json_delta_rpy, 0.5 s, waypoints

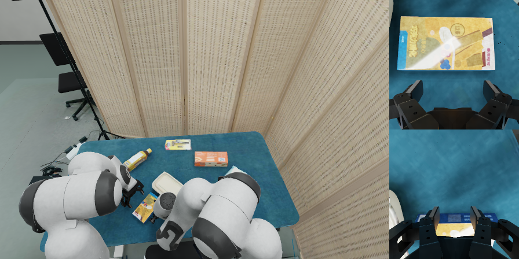R 293 131 50, 18 25 -95, -82 58 0, 45. L 370 263 41, -24 -29 -93, -82 58 3, 85. Camera -57 -27 1096, 68 -4 -73, -3 -100 3

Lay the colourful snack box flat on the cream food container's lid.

{"right": {"position": {"x": 8.0, "y": 13.1, "z": -29.8}, "rotation": {"roll": 0.3, "pitch": -0.2, "yaw": 0.0}}, "left": {"position": {"x": 4.5, "y": -9.7, "z": -30.1}, "rotation": {"roll": -1.3, "pitch": -1.0, "yaw": -0.1}}}
